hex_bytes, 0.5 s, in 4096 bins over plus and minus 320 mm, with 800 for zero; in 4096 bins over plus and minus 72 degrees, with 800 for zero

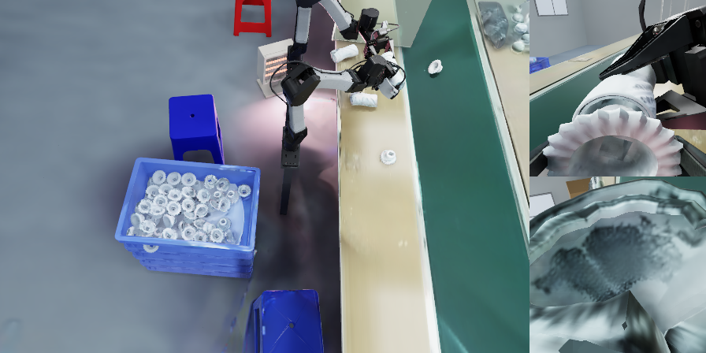R 519 1149 1065, 78 34 53, -37 93 -5, 55. L 502 1146 1141, 34 0 -94, -94 0 -34, 69. Camera 1389, 0 89 46, 100 0 0

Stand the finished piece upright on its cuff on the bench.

800800800800800800DB68027FC830800800800B61
